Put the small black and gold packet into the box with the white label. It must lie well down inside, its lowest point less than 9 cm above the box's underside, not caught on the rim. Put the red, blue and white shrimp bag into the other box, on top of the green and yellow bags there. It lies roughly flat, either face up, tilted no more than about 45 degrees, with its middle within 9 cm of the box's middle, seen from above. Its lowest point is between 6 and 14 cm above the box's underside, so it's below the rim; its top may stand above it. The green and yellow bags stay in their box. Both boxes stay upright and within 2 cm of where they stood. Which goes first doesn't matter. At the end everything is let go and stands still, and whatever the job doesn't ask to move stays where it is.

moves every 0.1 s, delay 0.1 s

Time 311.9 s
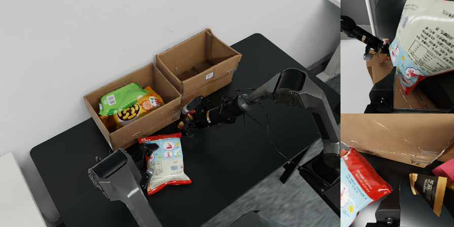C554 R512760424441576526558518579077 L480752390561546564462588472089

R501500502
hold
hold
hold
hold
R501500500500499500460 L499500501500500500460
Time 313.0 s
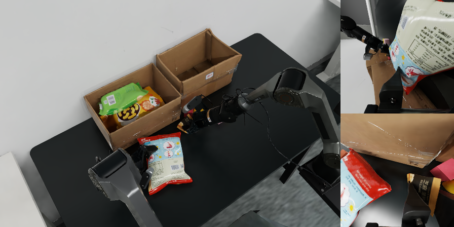C554 R512760425441576526558518579025 L480752390561546564462588472069

R500500499500500500484
R500500499500500500484
hold
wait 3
R508491497 L504489493498491498490
R516481493 L509479486495483496490
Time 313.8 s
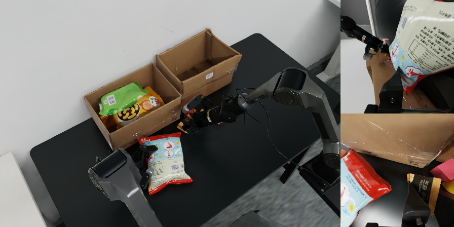C554 R513759425441576526558518579025 L481752389560547565463588471069

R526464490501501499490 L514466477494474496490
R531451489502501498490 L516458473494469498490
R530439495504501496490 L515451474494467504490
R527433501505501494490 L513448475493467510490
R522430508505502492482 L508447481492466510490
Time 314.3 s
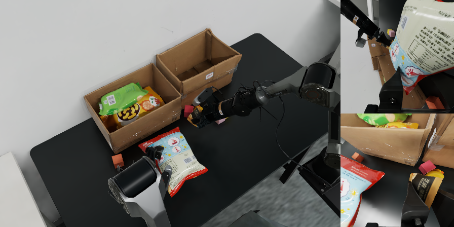C554 R521741422442576529559515579026 L488736379534553578477585453069

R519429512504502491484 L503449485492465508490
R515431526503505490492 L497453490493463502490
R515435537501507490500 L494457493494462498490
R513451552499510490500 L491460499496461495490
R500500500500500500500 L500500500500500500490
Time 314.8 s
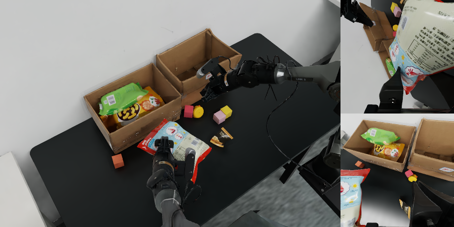C554 R526712432452580536564503577007 L490716374492563577494577436069

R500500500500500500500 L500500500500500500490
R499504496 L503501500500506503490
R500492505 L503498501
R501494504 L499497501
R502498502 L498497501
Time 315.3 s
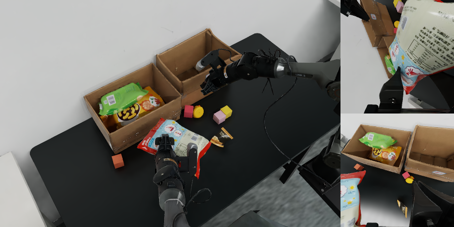C554 R526710434453580537565503576007 L491715374489564576498576435069

R502498502 L498497501
R502498502 L498497501
R501498502 L498497502
R501499501 L499497502
L500497502
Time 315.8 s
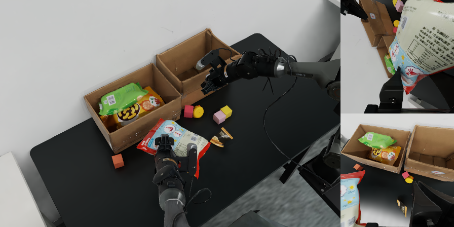C554 R526710435453580537565503576007 L490715374488564576497576435069

hold
hold
hold
hold
R509498490498501500540 L496490501500490498490
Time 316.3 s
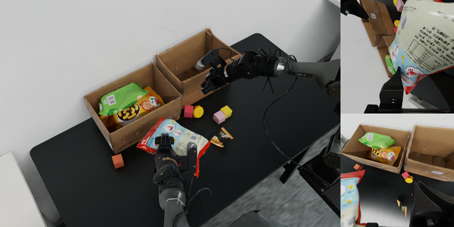C554 R527710435453580537565503576007 L490715375488564576497576435069

R517495481496501500540 L491480503501480496490
R529503465492502498540 L487474507501472495490
R537513453488502496535 L484472510500468496490
R539534448485502490522 L481477517498467497490
R537549448483502486507 L478484522496466497490
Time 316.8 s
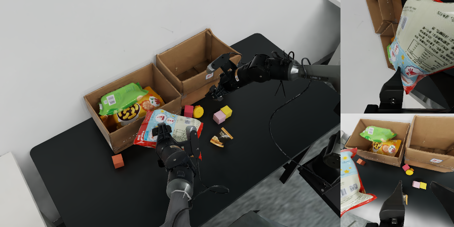C554 R538711423457585530567507574076 L487704379466564569522577439069

R533559452482502484500 L473491532495467498490
R530562456483502483500 L469495539495468500490
R522560467486501486500 L464499549495472501490
R515558475489501488500 L460501554496474501490
R507547485494501492500 L456503556498476501490
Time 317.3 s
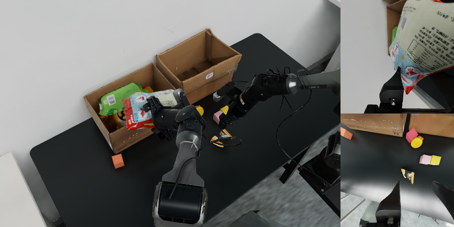C554 R549734408477597512570507571076 L476701399443568546546573450068

R500537492497501497500 L456504556499479501490
R499523495 L457507555501481500490
R500513496 L459510554503482499490
R501508496 L466519544504485499490
R502507496 L472527535504487499490
